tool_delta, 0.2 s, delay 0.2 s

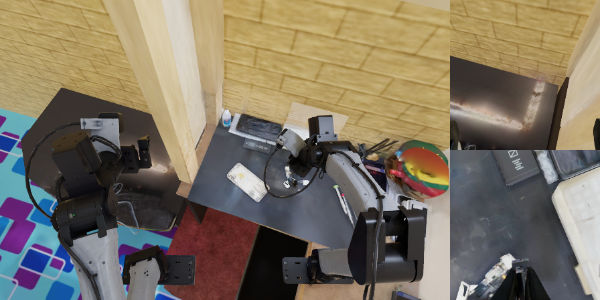R 211 800 333, -22 92 32, 65 -10 76, 9. L -237 568 287, 1 55 83, 100 -1 0, 98. Camera 868, 0 91 42, 100 1 0

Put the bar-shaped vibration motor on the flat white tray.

R527528491480507545494 L500500500
